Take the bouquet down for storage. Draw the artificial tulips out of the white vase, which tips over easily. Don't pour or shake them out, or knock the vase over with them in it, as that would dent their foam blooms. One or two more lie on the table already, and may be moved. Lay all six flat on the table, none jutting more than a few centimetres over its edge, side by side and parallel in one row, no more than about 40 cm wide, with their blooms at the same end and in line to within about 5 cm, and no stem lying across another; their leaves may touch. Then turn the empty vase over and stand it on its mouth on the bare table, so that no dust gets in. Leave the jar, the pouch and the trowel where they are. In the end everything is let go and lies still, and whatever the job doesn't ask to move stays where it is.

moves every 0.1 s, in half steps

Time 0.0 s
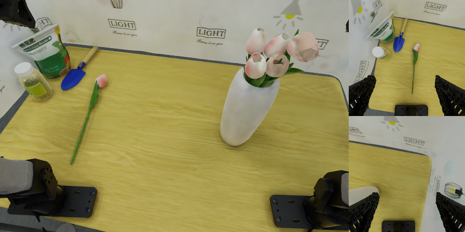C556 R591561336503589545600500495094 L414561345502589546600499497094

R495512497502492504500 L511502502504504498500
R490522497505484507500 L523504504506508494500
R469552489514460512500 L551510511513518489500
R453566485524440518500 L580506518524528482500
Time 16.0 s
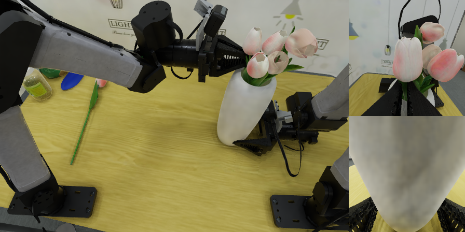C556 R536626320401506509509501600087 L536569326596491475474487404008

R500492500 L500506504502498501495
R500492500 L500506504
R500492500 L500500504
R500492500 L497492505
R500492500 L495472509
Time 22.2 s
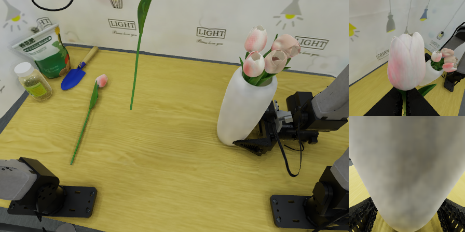C556 R536626320401506509509501600087 L489544343576550541555484418005

R498492499 L424670548443476534496
R500492500 L421674542439476534496
R498492499 L416672535435476529496
R498492499 L413668526433476528496
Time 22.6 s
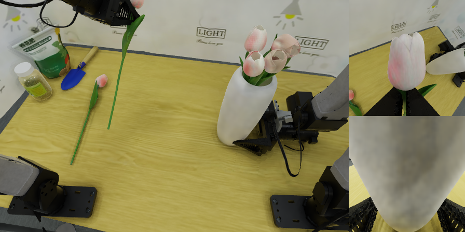C556 R536626320401506509509502600087 L476568354560572536571472436005

R498492499 L409668517430474525496
R498492499 L409666510428474521496
R498492499 L409664501427474518496
R498492499 L411662495426474517496
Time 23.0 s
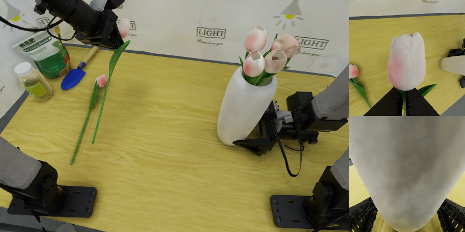C556 R536626320401506509509501600087 L463589360548585522583465456005

R498492499 L423656486432478514496
R500492500 L431648479436480512496
R500492500 L450634474449486508496
R500492500 L465626468460490505496
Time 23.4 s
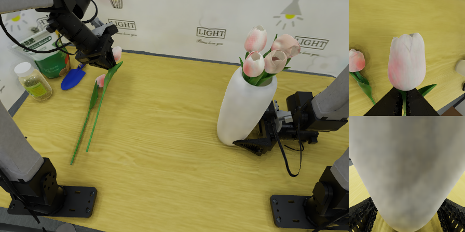C556 R536626320401506509509501600087 L451614362540591501590461479005

R499492497 L482614467473496503496
R499492497 L492604477484498500496
R499492497 L496586486491498499496
R500492500 L497574489494498499496
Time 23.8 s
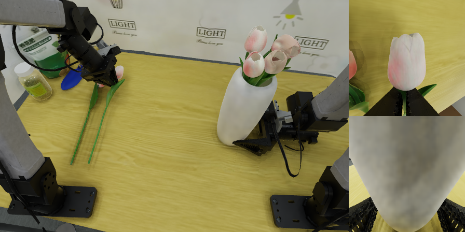C556 R536626320401506509509501600087 L450628360539592496590461482005

R500492500 L497554489
R500492500 L497542489494498499496
R500492500 L496530486491498499496
R500492500 L495524481489498498496
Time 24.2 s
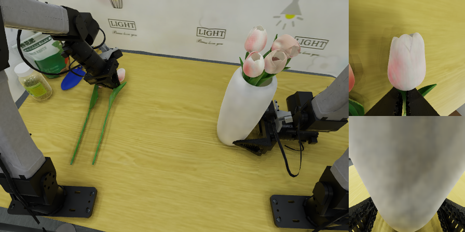C556 R536626320401506509509501600087 L450631361540592498590461482005

R500492500 L495522476488498500524
R499492497 L496520475487498499524
R499492497 L496522475487500499517
R499492497 L497522473487500499500
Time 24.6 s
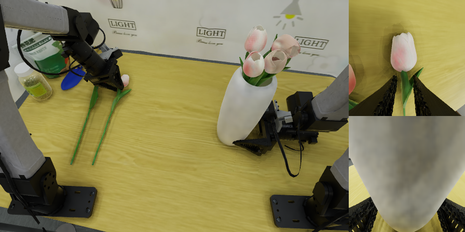C556 R536626320401506509509501600087 L450631362540592498590461482028

R499492497 L497520473487500499500
R499492497 L497520473487500499500
R499492497 L497520473487500499500
R498492499 L497520473487500499500
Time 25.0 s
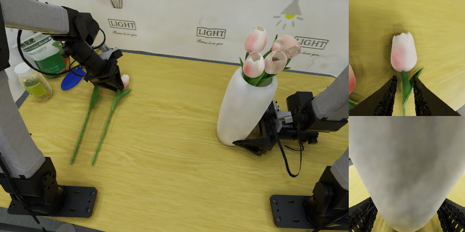C556 R536626320401506509509501600087 L450632362539592498590461482028

R500492500 L492500474487500499500
R500492500 L486480476488500500500
R498492499 L476428482491500499500
R499492497 L468380484492500498500
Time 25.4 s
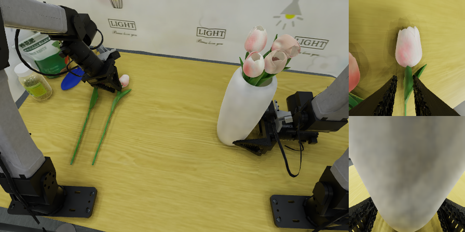C556 R536626320401506509509501600087 L447630361539592495591461485028

R499492497 L500354496511510488500
R499492497 L538350494529518477500
R500492500 L590380480542528467500
R500492500 L625412479552536458500
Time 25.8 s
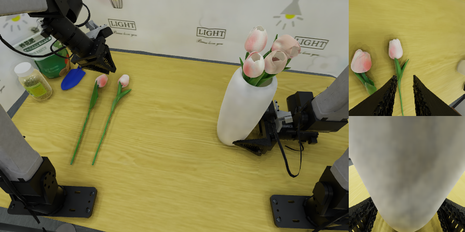C556 R536626320401506509509501600087 L450612363545589506587457474028

R500492500 L648438472556542454500
R500492500 L652442481564544449500
R500492500 L647428481571544444500
R498492499 L643412476575544442500
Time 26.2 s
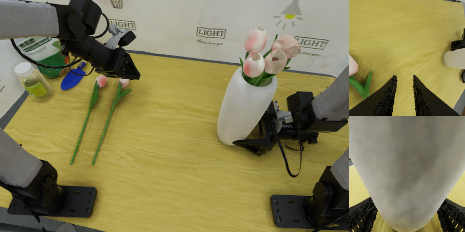C556 R536626320401506509509501600087 L470611355563576514570451448028

R498492499 L638398461576546440500
R498492499 L635388450577548438500
R499492497 L623378435575548437500
R499492497 L615372421574550436500
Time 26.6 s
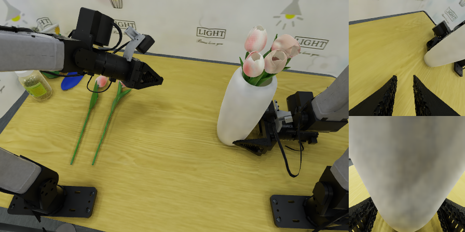C556 R536626320401506509509501600087 L488604345582554517544458421028

R499492497 L604356412573548433500
R499492497 L597344408573548433500
R499492497 L586328418571544432500
R499492497 L579316428569542431500
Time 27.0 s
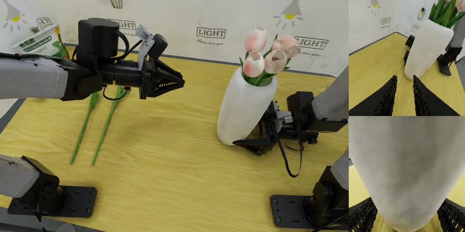C556 R536626320401506509509501600087 L503589333596527509516476404028

R499492497 L570336446557536441500
R498492499 L563362458546532452500
R500492500 L554400474531524467500
R499492497 L547424483520518477500
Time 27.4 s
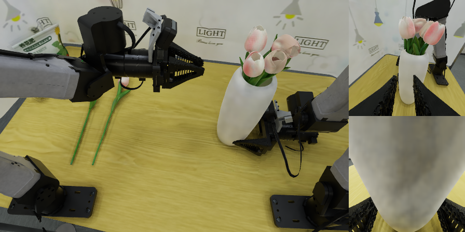C556 R536626320401506509509501600087 L513576328600509499500492400028

R499492497 L529444486514512483500
R499492497 L517454487510510487500
R499492497 L509458489509508489500
R498492499 L509458489509508489500
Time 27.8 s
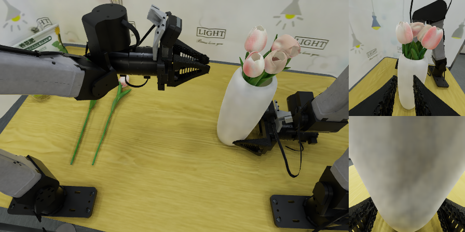C556 R536626320401506509509501600087 L515574328600507497498494400028

R499492497 L509460489509506489500
R499492497 L508460491509506489500
R499492497 L508460491508506491500
R499492497 L508462491508506491500
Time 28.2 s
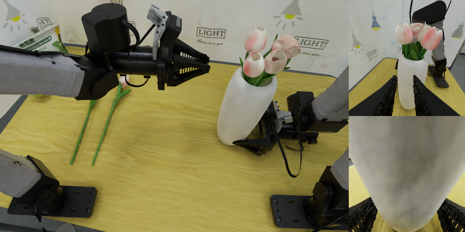C556 R536626320401506509509501600087 L515574328600507497497494400028

R498492499 L508462491508506491500
R499492497 L506462490508506491500
R499492497 L506462490508506491500
R499492497 L506464490508506491500
R499492497 L506464490508506491500
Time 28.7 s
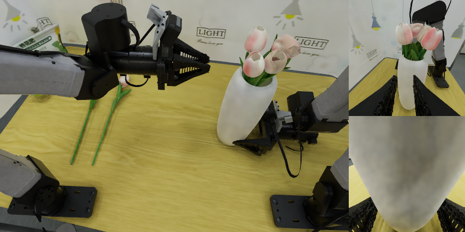C556 R536626320401506509509501600087 L515574328600507497497495400028

R499492497 L507462488508506491500
R499492497 L507462488508506491500
R499492497 L506464490508506491500
R499492497 L506464490508506491500
R498492499 L506464490508506491500
R500492500 L506464490508506491500
R500492500 L506464490508506491500
R499492497 L506466490506506490500
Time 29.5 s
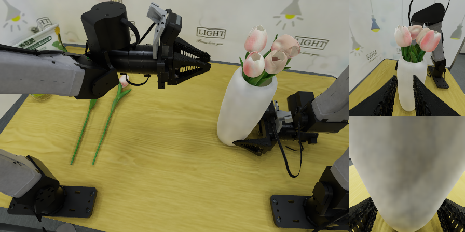C556 R536626320401506509509501600087 L515572327600505496496496400028

R499492497 L505472491505504491500
R499492497 L503482495503502495500
R500492500 L502490497
R500492500 L501492498
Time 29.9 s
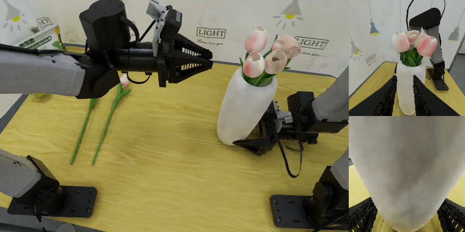C556 R536626320401506509509501600087 L516570327600503495495497400028

R498492499 L501492498
R498492499 L500496500501492498500
R500492500 L499500502503484499500
R500492500 L501500487505468496500
R498492499 L497502473507452495500
R498492499 L494500439509448492500
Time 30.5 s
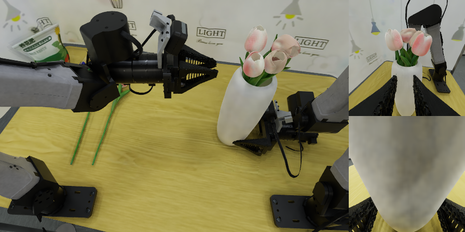C556 R536626320401506509509501600087 L518572320600503503503498400028

R499492497 L490494425509444489500
R499492497 L482496423507444488500
R499492497 L474500425503444488500
R500492500 L471498470500436488500
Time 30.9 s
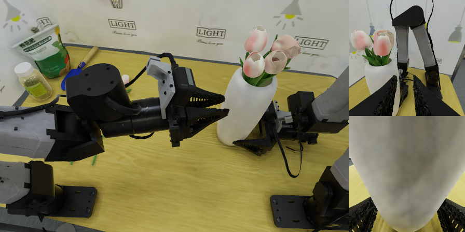C556 R536626320401506509509501600087 L519572298599499516516501401028

R500492500 L470494508499428490500
R500492500 L483488562499426495500
R500492500 L493488588499430497500
R500492500 L506490586500448500500
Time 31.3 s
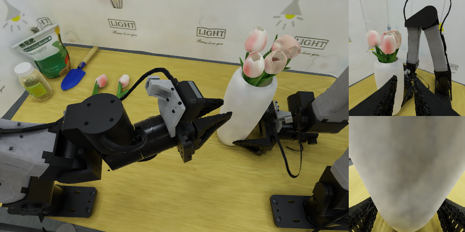C556 R536626320401506509509501600087 L520572300591498540541500409028

R498492499 L511484566501464498500
R498492499 L500482544503476495500
R498492499 L494484531505482496500
R500492500 L490488526504486498500
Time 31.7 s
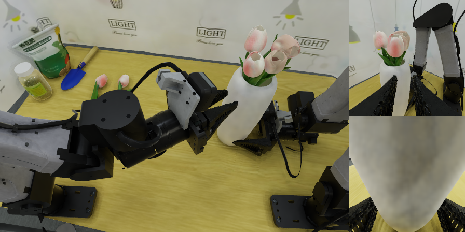C556 R536626320401506509509501600087 L522571304588498547547500412028

R500492500 L490488522504488498500
R500492500 L490488522504488498500
R498492499 L491488520504488498500
R498492499 L491488520504490498500
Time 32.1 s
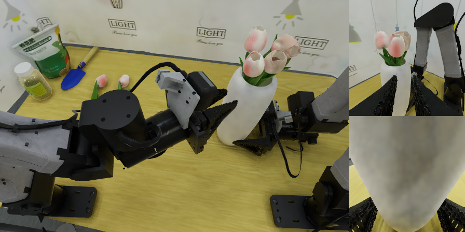C556 R536626320401506509509501600087 L522571304588498548548500412028

R498492499 L491488520504490498500
R499492497 L492488518504490498500
R499492497 L492488518504490498500
R499492497 L492488518504490498500
R499492497 L492488518504490498500
R499492497 L492488518504490498500
R499492497 L493488517504492498500
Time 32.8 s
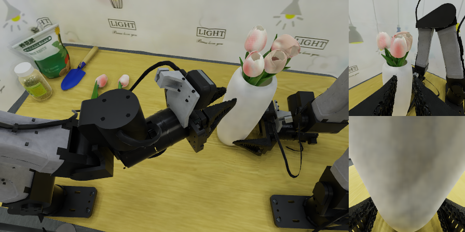C556 R536626320401506509509501600087 L521571305587498550550500413028

R499492497 L495490513504494498500
R499492497 L496494507
R499492497 L498496503
R499492497
